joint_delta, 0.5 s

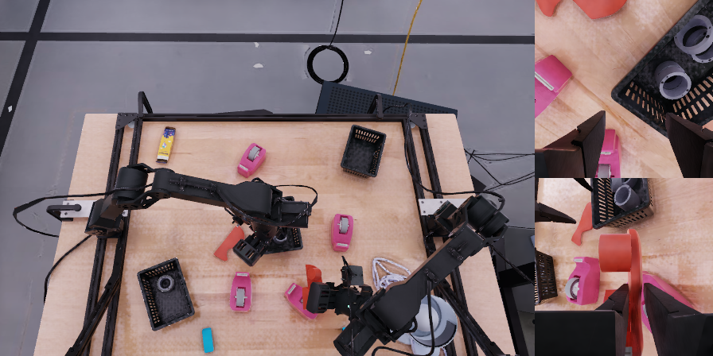R joints 42 113 88 -56 41 133, -183 -89 126, 42 53 -74, 5 -82 -57, 9. L joints -5 121 104 -65 6 -145, -64 27 103, -12 -13 -98, 75 -66 -1, 47. Camera -302 61 1060, 40 -3 -92, -1 -100 3

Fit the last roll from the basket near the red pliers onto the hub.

R500500500500500500491 L312261206535483457501
